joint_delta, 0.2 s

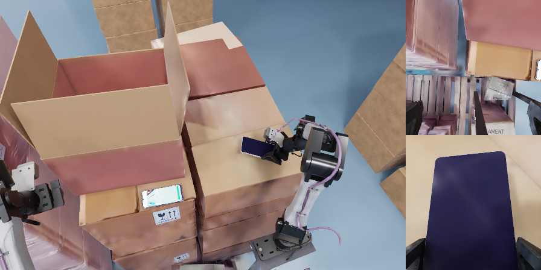R joints -36 111 66 -43 -46 -88, 342 -409 78, 44 57 -70, 80 -60 1, 77. L joints 13 74 90 -78 7 10, 275 356 319, 48 -1 -88, 2 -100 2, 90. Camera -132 30 1024, 54 -19 -82, -32 -95 0

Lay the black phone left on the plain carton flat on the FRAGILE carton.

R582375381516499509459
